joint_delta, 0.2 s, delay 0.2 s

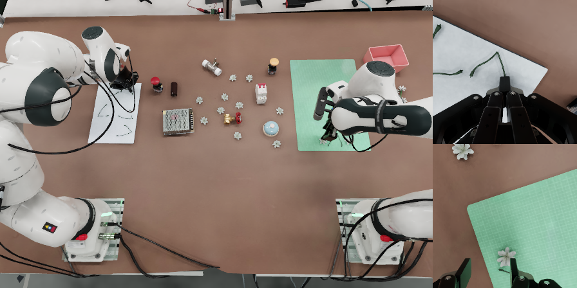R joints 10 -12 16 -160 15 144 -58, 310 -367 98, -12 7 -99, 93 -33 -14, 46. L joints -24 29 16 -122 -17 150 -21, 562 444 20, 0 -1 -100, 41 -91 1, 3. Camera -53 25 1032, 33 3 -94, 0 -100 -3

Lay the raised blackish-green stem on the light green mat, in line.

R506597439693730273516501 L516430469574403241457497
